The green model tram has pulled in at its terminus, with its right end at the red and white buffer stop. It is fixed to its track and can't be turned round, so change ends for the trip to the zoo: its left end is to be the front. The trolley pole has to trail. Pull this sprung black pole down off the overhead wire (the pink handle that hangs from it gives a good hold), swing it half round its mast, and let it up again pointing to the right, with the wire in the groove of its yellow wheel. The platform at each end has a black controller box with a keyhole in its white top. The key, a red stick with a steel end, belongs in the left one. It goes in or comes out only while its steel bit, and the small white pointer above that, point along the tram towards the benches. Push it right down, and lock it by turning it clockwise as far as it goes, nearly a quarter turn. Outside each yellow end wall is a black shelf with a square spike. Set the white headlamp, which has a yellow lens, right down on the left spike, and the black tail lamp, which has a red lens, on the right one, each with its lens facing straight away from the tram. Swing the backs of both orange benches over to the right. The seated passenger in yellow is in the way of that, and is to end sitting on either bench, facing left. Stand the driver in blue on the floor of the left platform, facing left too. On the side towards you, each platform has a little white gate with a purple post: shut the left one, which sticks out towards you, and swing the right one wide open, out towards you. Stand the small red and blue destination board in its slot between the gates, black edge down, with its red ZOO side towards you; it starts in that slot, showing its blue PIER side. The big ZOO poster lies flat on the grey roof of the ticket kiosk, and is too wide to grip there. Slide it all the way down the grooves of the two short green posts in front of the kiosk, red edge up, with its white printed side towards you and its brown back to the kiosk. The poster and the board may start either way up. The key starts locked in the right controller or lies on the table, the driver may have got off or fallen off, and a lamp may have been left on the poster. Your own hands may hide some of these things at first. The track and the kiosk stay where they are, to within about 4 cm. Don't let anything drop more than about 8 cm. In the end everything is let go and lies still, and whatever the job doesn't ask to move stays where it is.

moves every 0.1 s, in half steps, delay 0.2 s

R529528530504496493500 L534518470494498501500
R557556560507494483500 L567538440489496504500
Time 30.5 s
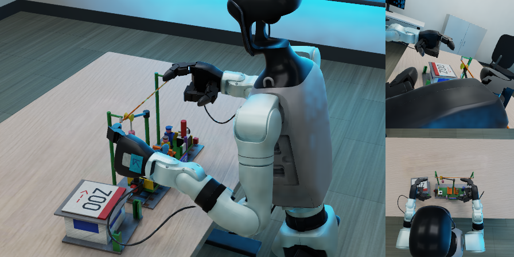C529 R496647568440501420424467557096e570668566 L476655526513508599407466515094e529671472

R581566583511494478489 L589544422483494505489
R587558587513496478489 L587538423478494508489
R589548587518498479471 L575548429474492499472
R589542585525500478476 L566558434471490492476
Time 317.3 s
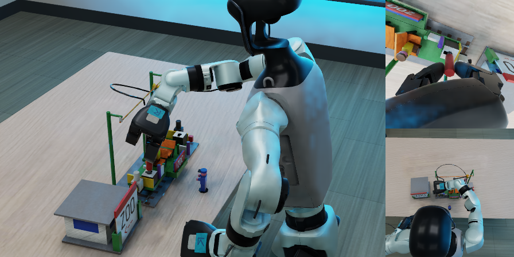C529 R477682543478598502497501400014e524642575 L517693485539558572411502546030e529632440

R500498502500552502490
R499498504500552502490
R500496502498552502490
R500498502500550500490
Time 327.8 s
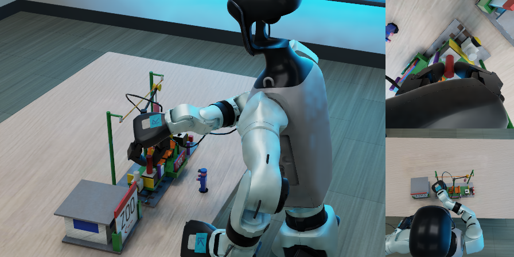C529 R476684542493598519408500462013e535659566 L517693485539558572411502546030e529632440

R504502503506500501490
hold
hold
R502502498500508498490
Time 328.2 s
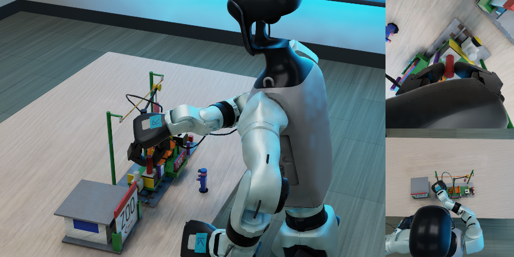C529 R476685542493598520407501462013e535659566 L517693485539558572411502546030e529632440

R502500500500516500490
R499502504500522500490
R499502504502522500490
R501502504502524498490
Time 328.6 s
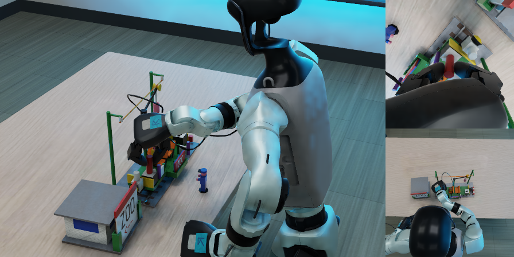C529 R476685542493597521406501465013e535660565 L517693485539558572411502546031e529632440

R501502504502524500490
R500500502502524500490
R500500502502522500490
R499502504502522500490
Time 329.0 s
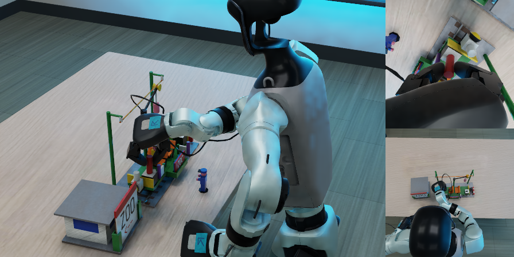C529 R476685541496597523402501480013e534660561 L517693485539558572411502546031e529632440

R499502504502522500490
R502502502502524500490
R501500504502524500490
R501500504500524498490e482484490
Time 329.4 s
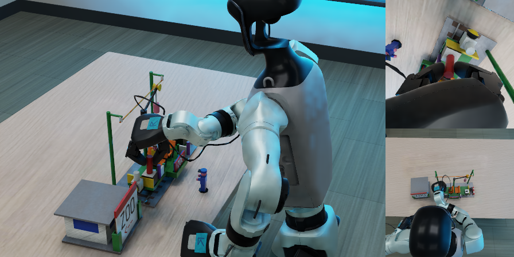C529 R476685541499597523400500493013e533659557 L517693485539558572411502546031e529632440

R500500502500522498490e478482489
R502504500500522498490
R502506500500522500490
R502504500502522498490
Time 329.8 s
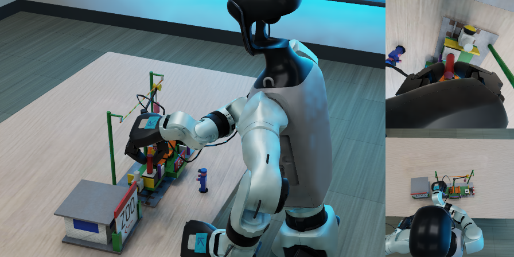C529 R476684542502597523400501505013e530658555 L517693485539558572411502546031e529632440

R502502502502522500490
R502502502502522500490
R500500500500500500490
R500500500500500500490
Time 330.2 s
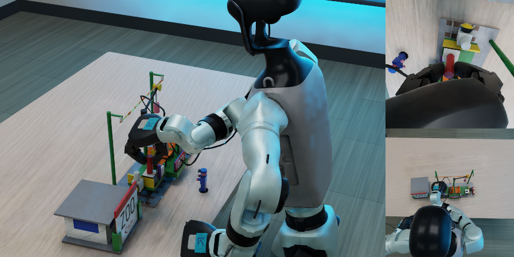C529 R476684541505597523402501519013e529656551 L517693485539558572411502546031e529632440

R499498494
hold
hold
hold
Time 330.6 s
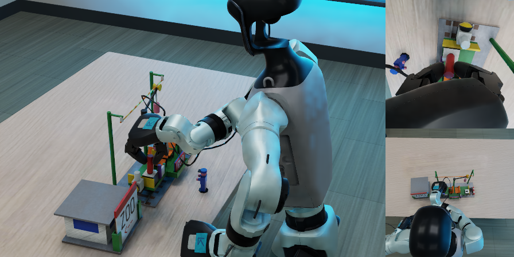C529 R476684542506597522402501521013e528656550 L517693485539558572411502546031e529632440

R500502498500500500520
R500502498500500500520
R500502498500498500517
R499498496500498500511
R499498496500498502508
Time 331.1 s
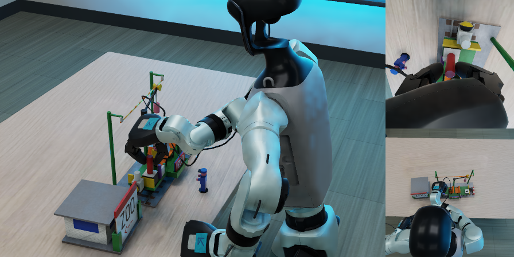C529 R476685542507597522402502522019e528656550 L517693485539558572411502546031e529632440

R499498496500498502506
R498498498502498502506
R500498498500498500505
R500500498500500500505
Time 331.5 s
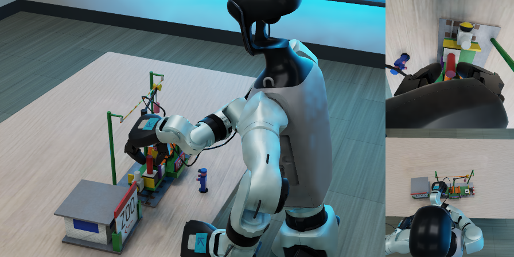C529 R476685542507597522402502522023e528656550 L517693485539558572411502546031e529632440

R500500500500500500505
R500500502500500500505
R499500504500500500505
R500500502500500500505
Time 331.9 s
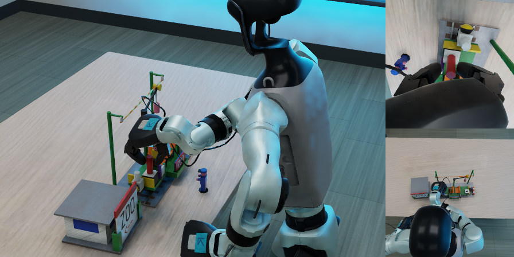C529 R476685541506597522402501521024e528656550 L517693485539558572411502546031e529632440

R500500500500500500505
R500500500500500500505
R502478502496500499505
R503456507492500500505
R515452538480496500505
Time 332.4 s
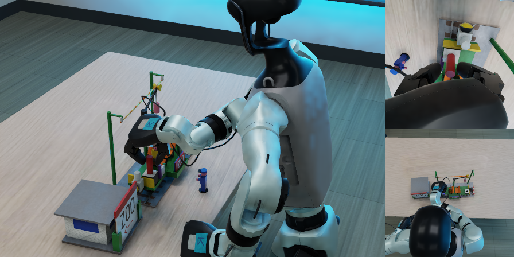C529 R476685542506597523402501521024e528656550 L517693485539558572411502546031e529632440

R530464563467492500500e520502612
R540482567466490497500e533506609
R542494543471490494500
R537502528478490496500
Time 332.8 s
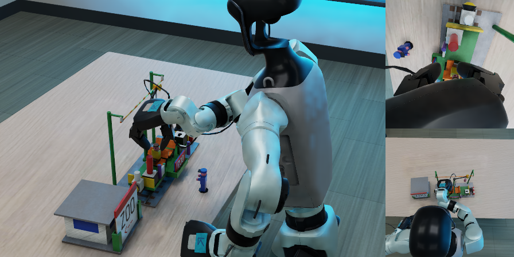C529 R480679552507599512402505521024e530656563 L517693485539558572411502546031e529632440

R531500537486492497500
R529502538490492498500
R527502540492494498500
R527504540494494501500
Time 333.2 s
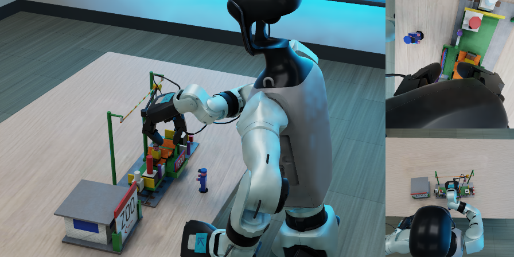C529 R487680558511599501402511514024e538657574 L517693485539558572411502546031e529632440

R526504542494494501500
R528506544496494501500 L498492538495526515500
R529506549498494502500 L497484577490550531500
R538510556497490504500 L497478606486570542500
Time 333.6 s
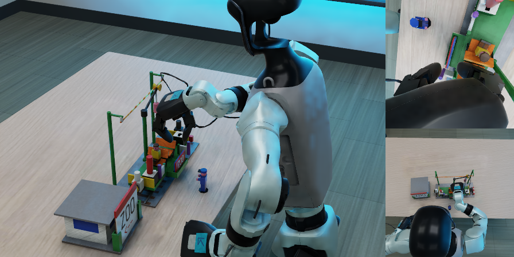C529 R493682565513599499401513510024e546657581 L517693486539558571412501547031e529633441

R547512562499486504500 L496476611485572544500
R556518556495480503500 L497480607483572544500
R560520545491474504500 L497480606483570544500
R562522527485474505500 L499482600481570543500
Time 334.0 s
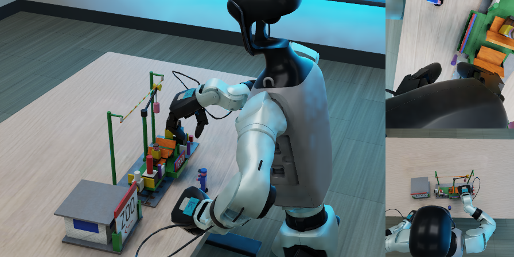C529 R500685574514599499401514505024e556656586 L516691500548570553433490574031e524635442

R559518510481474504500 L499484598481570543500
R554514494476476506500 L499486596481568543500
R555514491473478505500 L498488593481568543500
R569514481464482505500 L493496588482560539500
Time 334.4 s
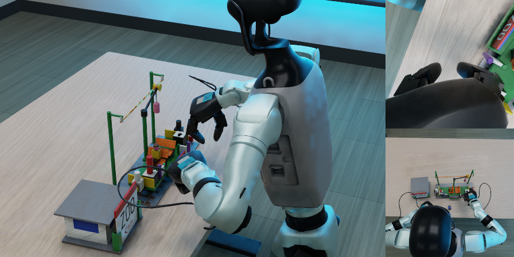C529 R514692579515599493402514488024e573649591 L514687521543587523480484597031e514650452

R580516477458484504500 L489500587483556535500
R601508465446492504500 L487506587484548529500
R612502459438500504500 L481508586486542528500
R623490457434512501500 L484508552492526519500
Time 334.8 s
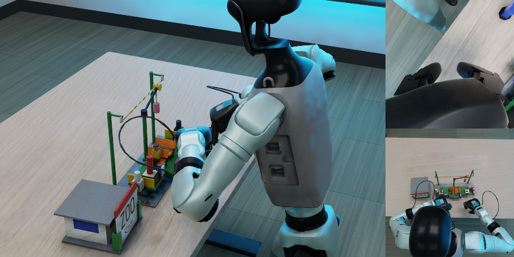C529 R529696575516595473404509474024e583642591 L512685537527596503519492598031e502658471

R620482459434522501500 L487504522496512509500
R576482476457518502500 L493496507
R530488494479510502500 L492488509
R501494504496504501500 L494486511505500505500
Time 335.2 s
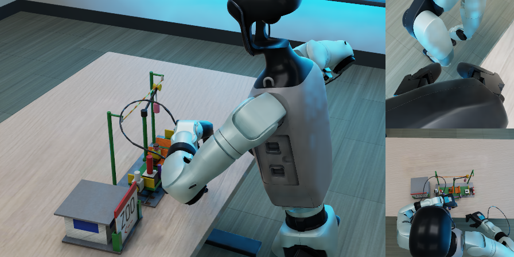C529 R550695567514579440402501478024e592634588 L511688545519598493534500594031e497657483

R503498507 L494486511505500505500
R503498507 L496488509505500503500
R503498507 L496490507
R501500506 L497494504
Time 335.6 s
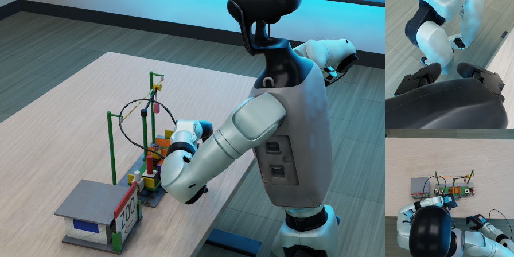C529 R552694566512576436402498480024e593633588 L510688545517598493534501594031e497657483

R503500505 L500496502
R504500503
hold
hold
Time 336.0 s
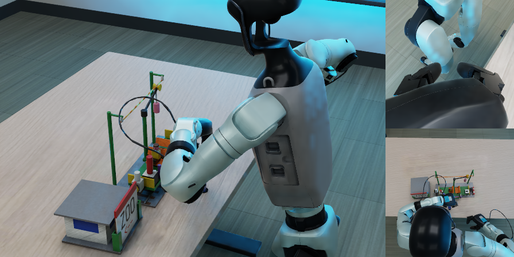C529 R552694567511576436402498481024e593633588 L510687546517598495534499594031e496657483

hold
L500520500500498500500
L502536500500496500500
L500538498
L501536496
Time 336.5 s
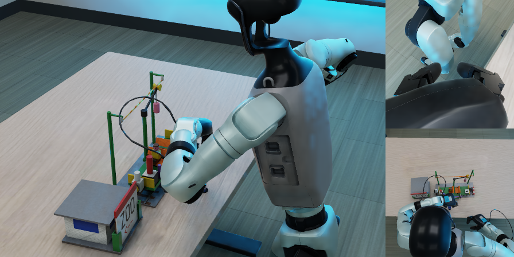C529 R552694567511576436402499481024e593633588 L510688546517599496534498594031e497657483

L503534496498498500500
L505536497
L505528497
L503524496
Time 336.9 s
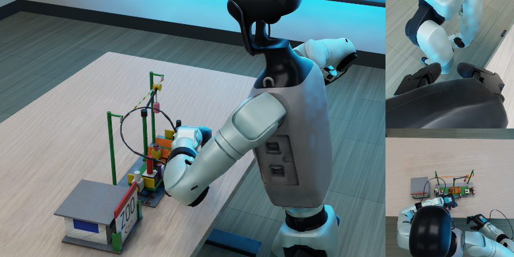C529 R552694567511576436402499481024e593633588 L510692546516599496532498595031e498659483

L505522495
L507524495496498499500
L507522495
L507522497
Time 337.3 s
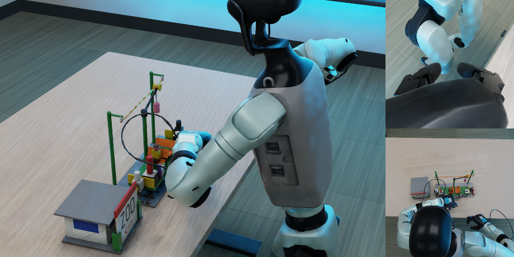C529 R552694567511576436402498481024e593633588 L510696546516599497531498595031e499660483

L503518496
L503512496
L503508495
L505506497
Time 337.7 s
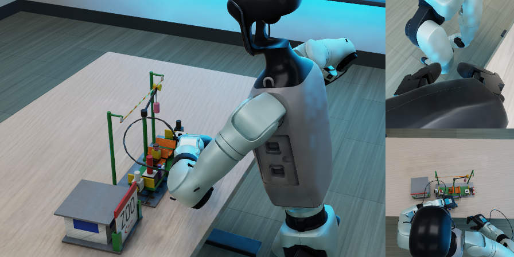C529 R552694567511576436402498481024e593633588 L511699546516599496531499595031e500661484

L505506497
L503506496
L503504496
L502502498
hold
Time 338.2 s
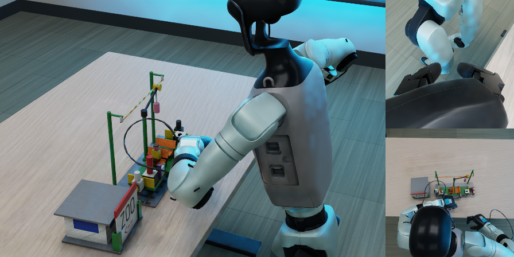C529 R552694567511576436402498481024e593633588 L511699546516599495531499595031e500661484

L500500498500502500468
L500500500500502500468
L500500500500500500478
L500500500500500500482
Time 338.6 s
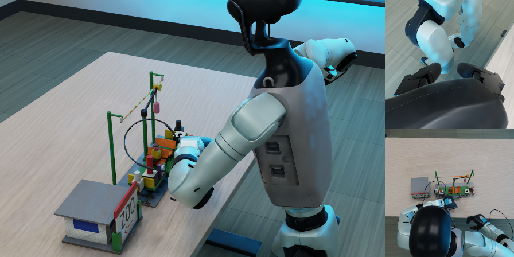C529 R552694567511576436402498481024e593633588 L511700546516599495531500595022e500661484

L498500500500500500482
L500500500500500500482
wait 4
L498476500500498500490
L498452500500496500490
L487436506502474498490
L476436509502452498490
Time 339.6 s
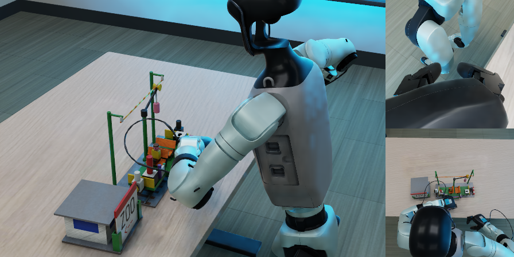C529 R552694567511576436402498481024e593633588 L511699545516599494531500595021e500661484

L463444511502430498490
L456448514504420501490
L448452514504414503490
L445456511502412502490
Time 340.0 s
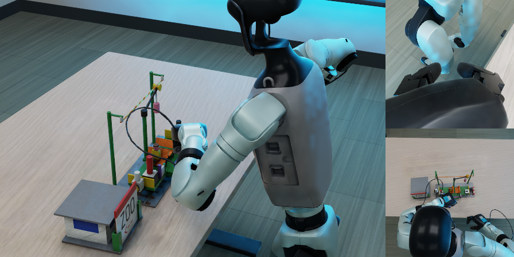C529 R552694567511576436402498481024e593633588 L509690546518598497509501600021e501662483

L441462509502410502490
L439466510501410504490
L435476508499414504490e495484566
L435482508499418504490e491476566
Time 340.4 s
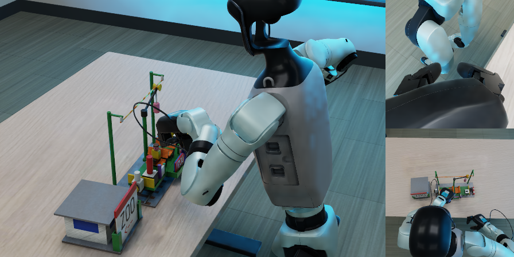C529 R552694567511576436402498481024e593633588 L502682550518598506460501592021e505665490

L436496506500426502490
L439506508500434502490
L438512504500446502490
L440512502499456504490
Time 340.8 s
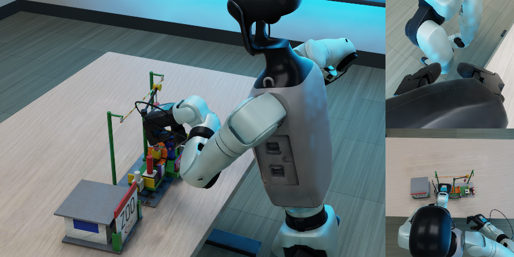C529 R552694567511576436402498481025e593633588 L490679554512598513420502559021e505662503

L449516500499472504490
L459518500498484502490
L464520497500490502490
L467518500500494502490
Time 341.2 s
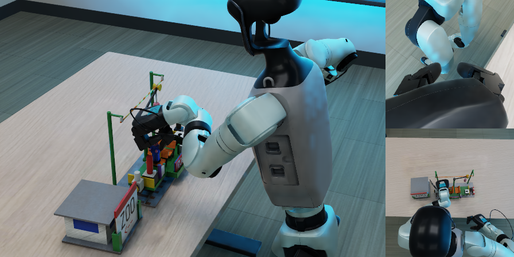C529 R552694567511576436402498481025e593633588 L481681555508599515408501539021e507660508

L479510502
L491506502
hold
L501498504
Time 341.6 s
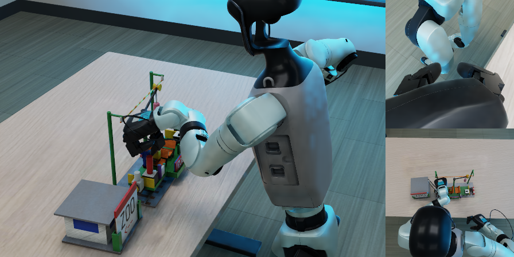C529 R552694567511576436402498481025e593633588 L475685555508598516406502533021e507660509

L503498505
L503498505
hold
hold
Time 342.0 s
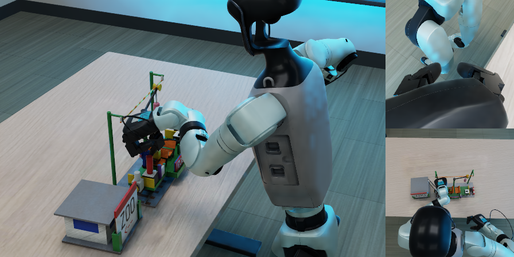C529 R552694567511576436402498481025e593633588 L475685555508598516406502533021e507660509

hold
hold
hold
hold
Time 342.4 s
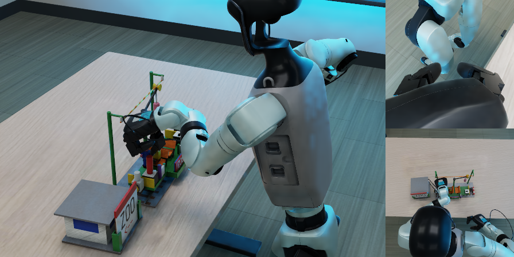C529 R552694567511576436402498481025e593633588 L476685555507599515406501534021e507660509

hold
L496506501
L494512501
L494516501
L496520499
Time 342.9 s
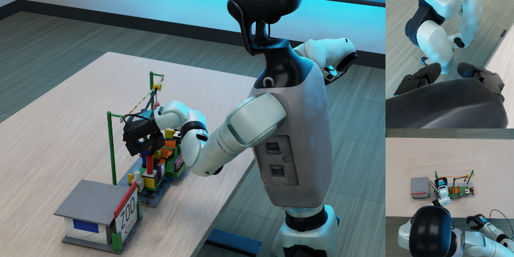C529 R552694567511576436402498481025e593633588 L475685555505599515406500534021e508660510

L496520501
L498520502
L498516500
L500510500
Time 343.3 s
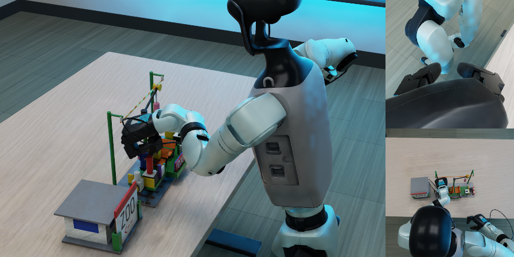C529 R552694567511576436402498481025e593633588 L474688556505599515406499534021e509660510

L502506498
L502506498
L502504500
hold
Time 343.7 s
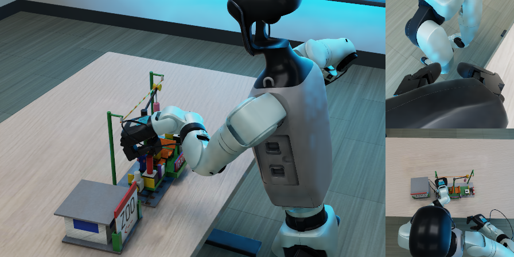C529 R552694567511576436402498481025e593633588 L473689556505599515406500534021e509661510

hold
L502506500
L502510500
L502514500
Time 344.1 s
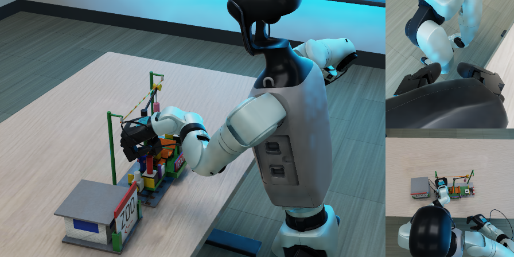C529 R552694567511576436402498481025e593633588 L474689556506599515406500534021e509661510

L500514500
Re500502500 L500508500e500500500
L500510500
L502514498
